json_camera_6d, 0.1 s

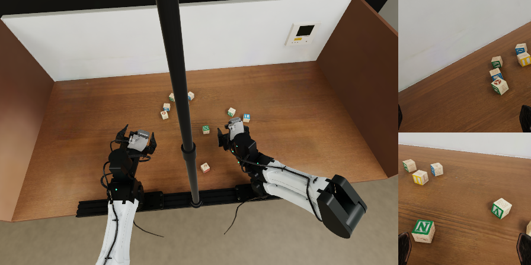R 124 -19 861, -25 -64 73, 96 -26 10, 84. L -235 -4 800, 8 -81 59, 90 31 31, 100. Camera 865, -1 -51 -86
{"right": {"position": [0.124, -0.019, 0.861], "rotation": [-0.129, -0.724, -0.678, 0.961, -0.261, 0.096], "gripper": 0.084}, "left": {"position": [-0.235, -0.004, 0.800], "rotation": [0.430, -0.504, -0.750, 0.900, 0.310, 0.307], "gripper": 0.100}}

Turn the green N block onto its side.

{"right": {"position": [0.081, -0.019, 0.884], "rotation": [-0.084, -0.782, -0.618, 0.983, -0.167, 0.077], "gripper": 0.076}, "left": {"position": [-0.235, -0.004, 0.800], "rotation": [0.430, -0.504, -0.750, 0.900, 0.310, 0.307], "gripper": 0.100}}
